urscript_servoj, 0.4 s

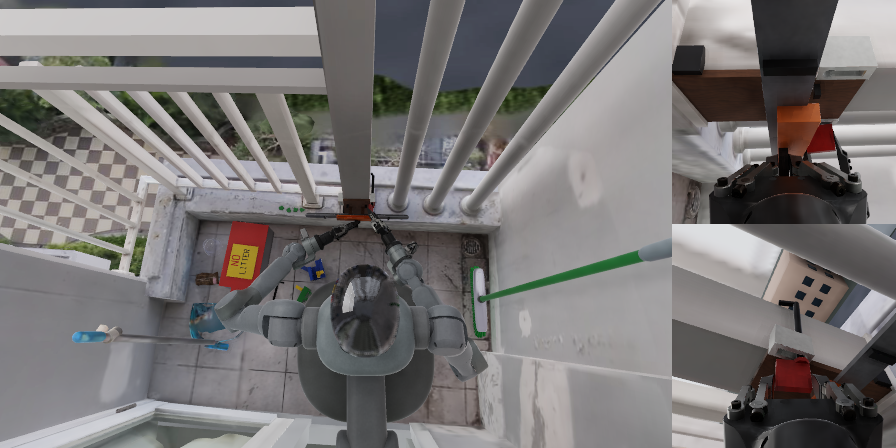R joints -77 68 6 114 80 -5 9, 454 -17 346, 85 49 -21, 1 -42 -91, 40. L joints 55 -46 16 -82 -111 24 37, 423 33 291, 48 -88 0, 0 0 100, 10. Camera -11 6 1834, 26 7 -96, 4 -100 -7
servoj([-1.3418, 1.1896, 0.0972, 1.9891, 1.3878, -0.0838, 0.1587]) # right
rq_move(150) # right
servoj([0.9595, -0.8028, 0.2863, -1.4341, -1.9429, 0.4243, 0.6539]) # left
rq_move(228) # left

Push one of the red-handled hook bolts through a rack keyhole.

servoj([-1.3248, 1.1851, 0.0806, 2.0027, 1.3181, -0.0712, 0.2231]) # right
rq_move(255) # right
rq_move(255) # left
